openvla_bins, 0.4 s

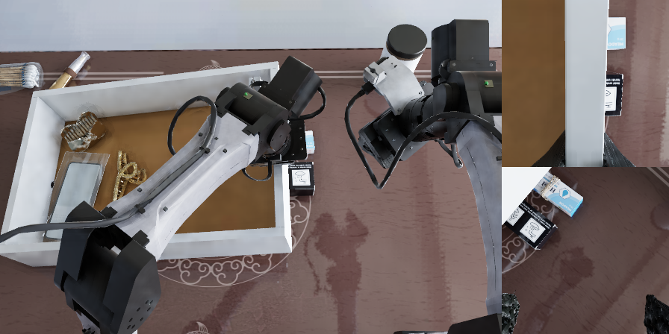R 207 -58 711, -22 4 97, 78 -59 20, 83. L 49 -28 794, 18 12 98, 98 -9 -17, 14. Camera 860, -2 -42 -91

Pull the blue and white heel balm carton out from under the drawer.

120 126 140 125 120 112 213 117 117 104 129 141 123 0
